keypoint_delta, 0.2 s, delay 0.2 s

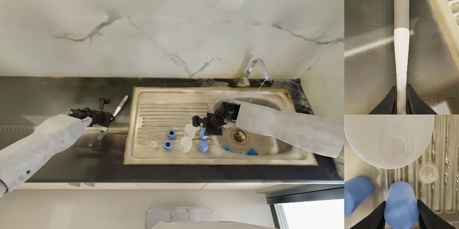R 165 763 342, -29 96 3, 1 -3 100, 37. L -316 792 426, 29 84 45, 93 -13 -36, 14. Base. Head 0 60. Camera 812, 0 87 49, 100 0 0

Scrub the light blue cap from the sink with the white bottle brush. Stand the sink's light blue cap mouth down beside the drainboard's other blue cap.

R499506501501499537500502463 L500500500486502505512498495 B500500500
